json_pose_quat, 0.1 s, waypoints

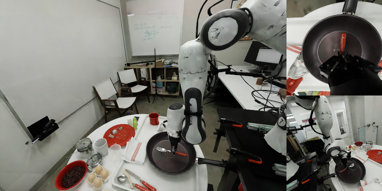R 438 -39 54, -3 -3 -100, 3 100 -3, 15. Camera 400 492 712, 33 -83 -44, -94 -33 -8
{"arm": {"position": [0.438, -0.039, 0.054], "rotation": [0.014, -0.017, -1.000, 0.013], "gripper": 0.015}}

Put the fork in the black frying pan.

{"arm": {"position": [0.448, -0.032, 0.039], "rotation": [0.002, -0.013, -1.000, 0.005], "gripper": 0.000}}
